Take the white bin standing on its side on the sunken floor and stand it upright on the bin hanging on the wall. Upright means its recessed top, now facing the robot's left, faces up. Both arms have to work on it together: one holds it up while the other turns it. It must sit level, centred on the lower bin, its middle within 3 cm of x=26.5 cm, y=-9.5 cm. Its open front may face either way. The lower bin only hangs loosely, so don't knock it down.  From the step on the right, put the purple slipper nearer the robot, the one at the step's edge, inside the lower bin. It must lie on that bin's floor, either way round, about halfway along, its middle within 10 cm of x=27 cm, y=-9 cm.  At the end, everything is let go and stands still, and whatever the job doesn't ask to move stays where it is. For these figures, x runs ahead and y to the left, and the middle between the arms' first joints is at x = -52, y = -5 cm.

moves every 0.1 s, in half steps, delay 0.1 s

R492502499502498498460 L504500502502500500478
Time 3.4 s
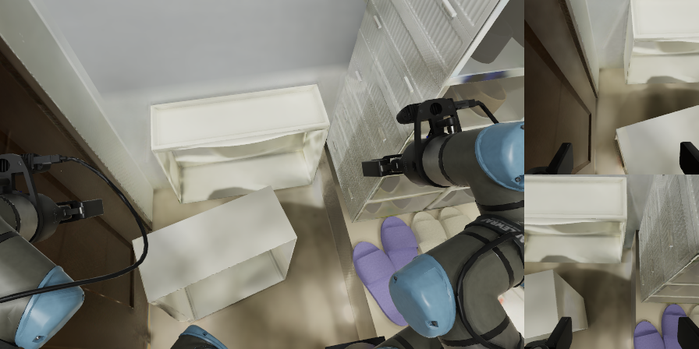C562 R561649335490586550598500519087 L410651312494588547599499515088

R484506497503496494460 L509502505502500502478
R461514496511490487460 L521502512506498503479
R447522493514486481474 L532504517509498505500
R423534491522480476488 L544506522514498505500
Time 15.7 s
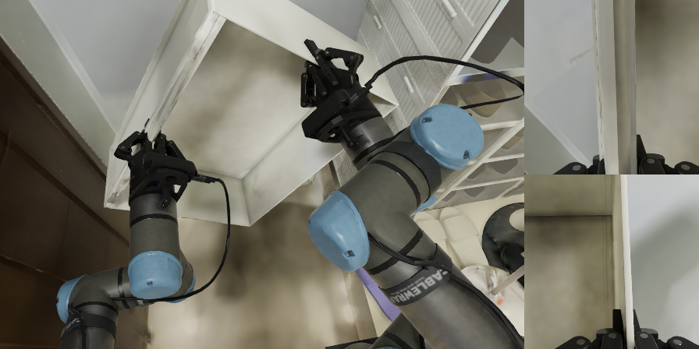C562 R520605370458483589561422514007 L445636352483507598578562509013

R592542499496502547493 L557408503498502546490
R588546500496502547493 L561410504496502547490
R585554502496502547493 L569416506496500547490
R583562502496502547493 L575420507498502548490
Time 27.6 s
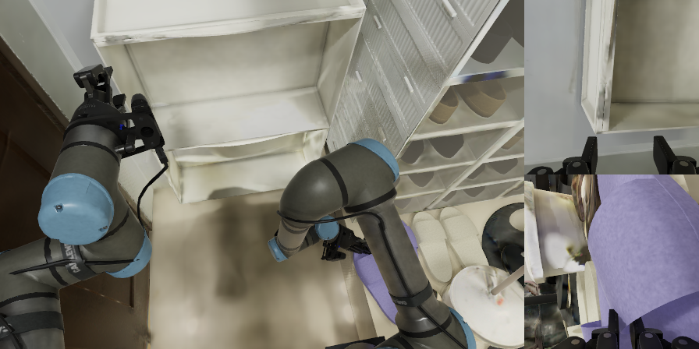C562 R603807332588537469465593512013 L431617360485531594514595471051

R500500500502500500488
hold
R500494500
R498486500
R496468502
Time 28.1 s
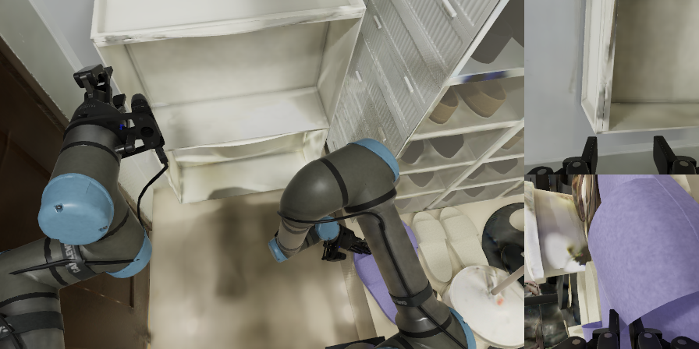C562 R603807332588537470465593512012 L431617360485531594514595471051

R494456505498500500490
R479446514498494502490
R464444523496490504490
R436450544497482506490
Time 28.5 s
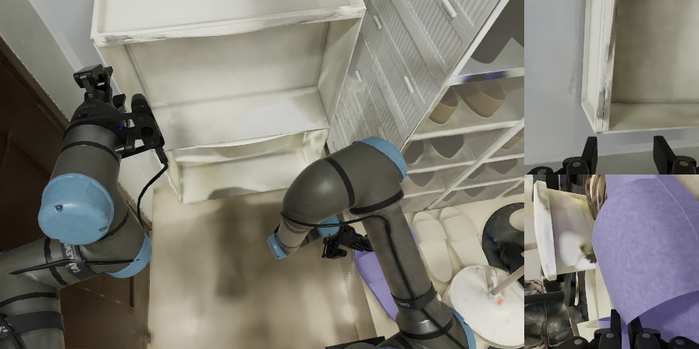C562 R601799334588538471464593511010 L431617360485531594514595471051

R417458558497480506490
R390474572495472509490
R377480580495468511490
R365490583493462511490
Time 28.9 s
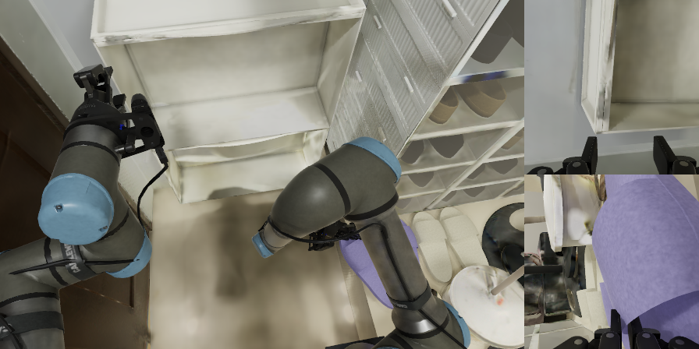C562 R585792344590541482459591502009 L431617360485531594514595471051

R365490585495462511490
R365498583495460511490
R365500585497460510491
R365506585497460508490
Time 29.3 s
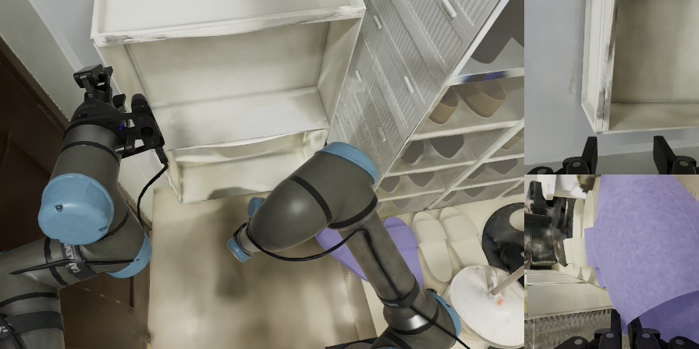C562 R561791359588547502454588488009 L431617360485531594514595471051

R367510587499460508491
R367516587499460508491
R367518587501460506491
R368520589500460504491
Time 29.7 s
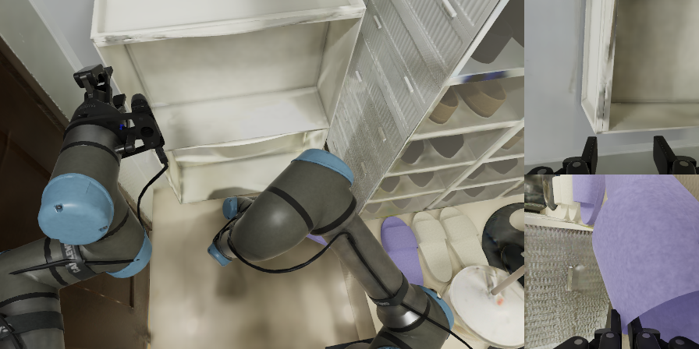C562 R537793375582551524454585476009 L431617360485531594514595471051

R370520590502460504491
R370522590504460504491
R370524590506460503491
R370526590508462499491
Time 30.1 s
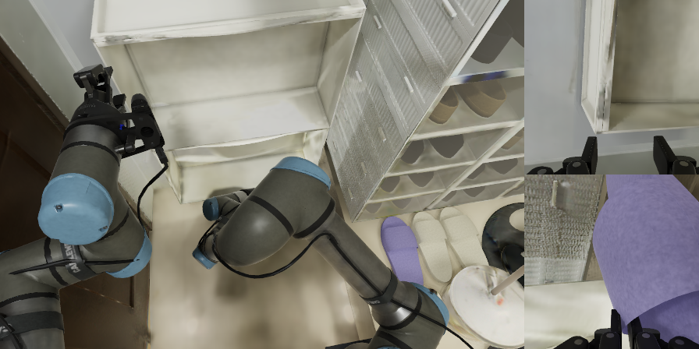C562 R513797392573553544459585466009 L431617360485531594514595471051

R370526592510462499491
R368528591512462497491
R370530588514462497491
R373532580514464495491
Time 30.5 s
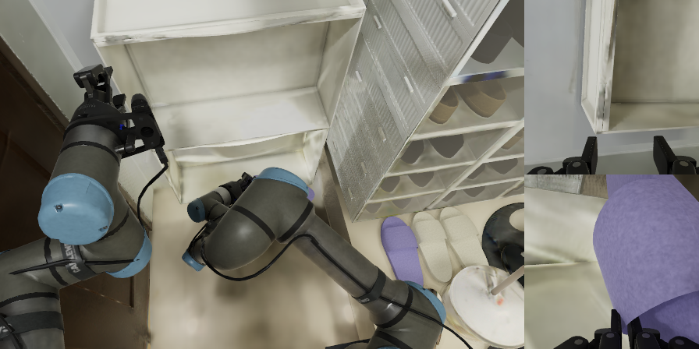C562 R490803409560549564469587463009 L431617360485531594514595471051

R378534574513466493491
R399532560511472493491
R418532552511476493491
R450530541508486497491
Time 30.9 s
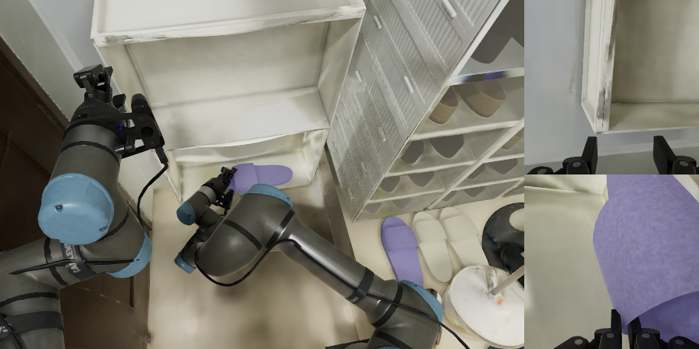C562 R469809422547541578479591465009 L431617360485531594514595471051

R463530538506490497491
R485532530
R492536525
R499534514
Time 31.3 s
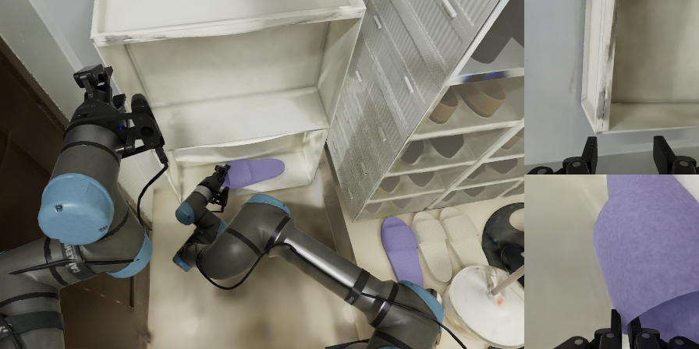C562 R463814429543538582483593467009 L431617360485531594514595471051

R499530510
R500522504
R500516502
R500508500
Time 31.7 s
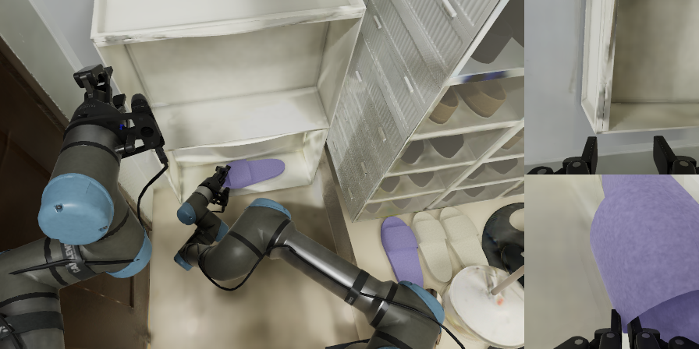C562 R463819430543537582483593467009 L431617360485531594514595471051

R500506500
hold
hold
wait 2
R500500500500500500517
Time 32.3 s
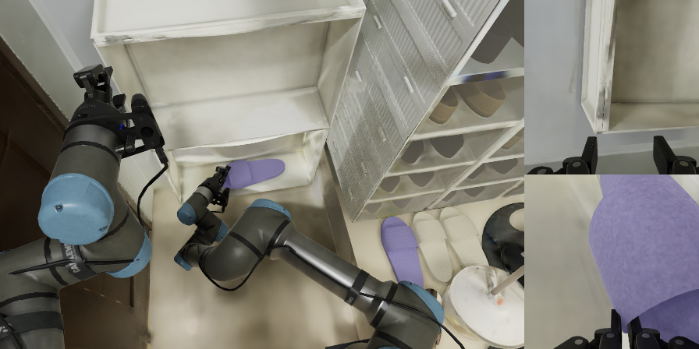C562 R463820430543537582483593467009 L431617360485531594514595471051

R500498500500500500517
R495498494500500500517
R493496489500500500507
R484490475
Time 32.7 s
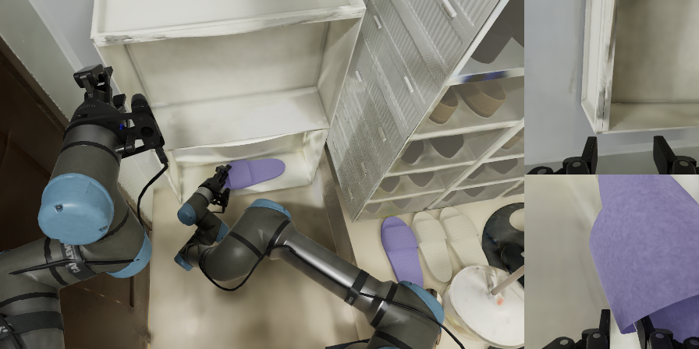C562 R463821430543538582483593466026 L431617360485531594514595471051

R477486466
R474484454
R473482450
R484472435
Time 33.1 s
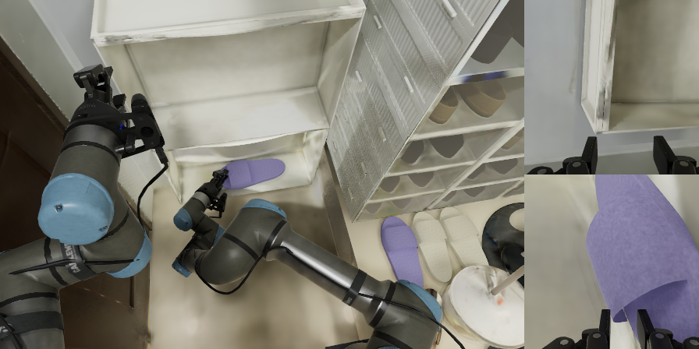C562 R460820423543538582483593466026 L431617360485531594514595471051

R493464422
R503454405
R507450399
R511448399
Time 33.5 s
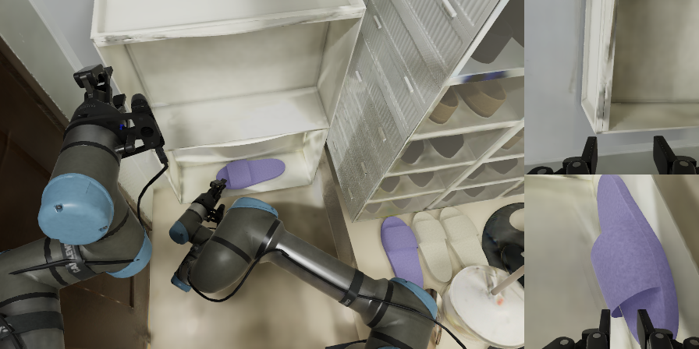C562 R460814408543538582483593466026 L431617360485531594514595471051

R511450405
R507460429
R505470449
R500484478
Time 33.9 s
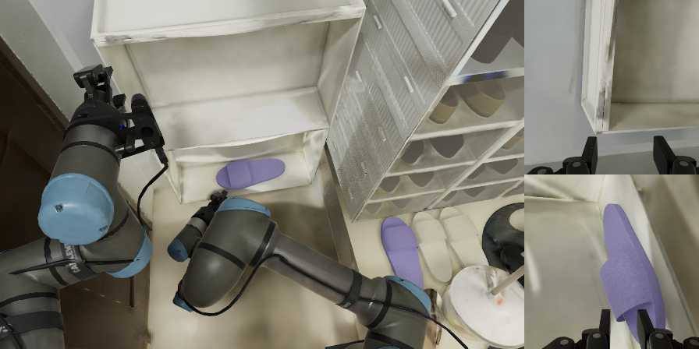C562 R462807393543538582483593466026 L431617360485531594514595471051

R497490490
R494496501
R496496500
R496496500
R496496500
R498496500
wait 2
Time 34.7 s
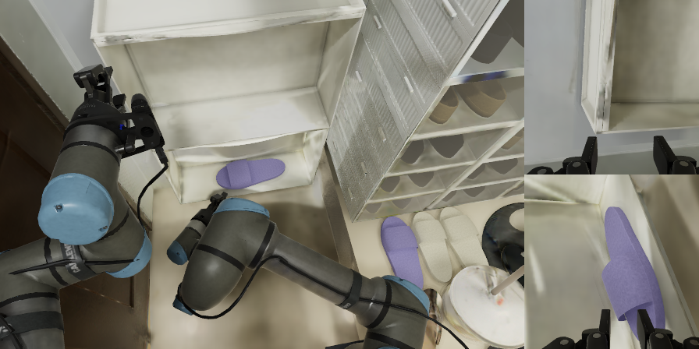C562 R462806391543538582483593467026 L431617360485531594514595471051

hold
hold
hold
hold
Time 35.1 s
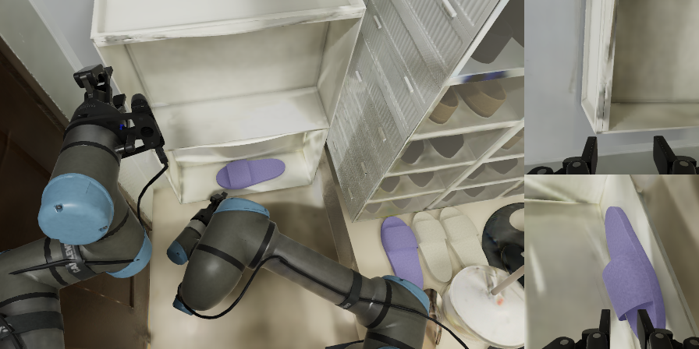C562 R462805391543537582483593467026 L431617360485531594514595471051

hold
hold
hold
hold
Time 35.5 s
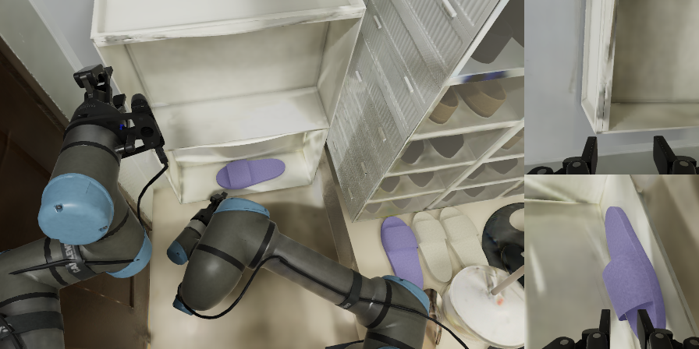C562 R462805391543537582483593467026 L431617360485531594514595471051

hold
hold
hold
hold
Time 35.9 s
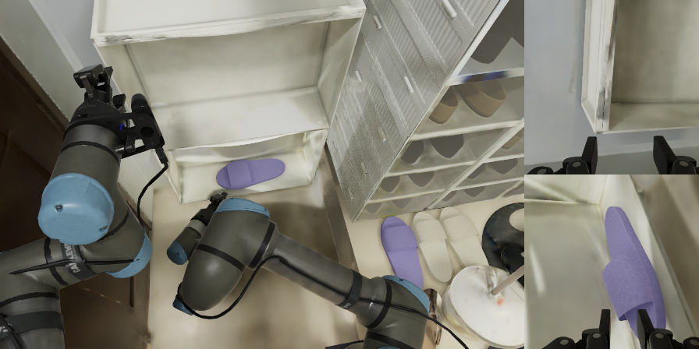C562 R462805391543537582483593467026 L431617360485531594514595471051

done
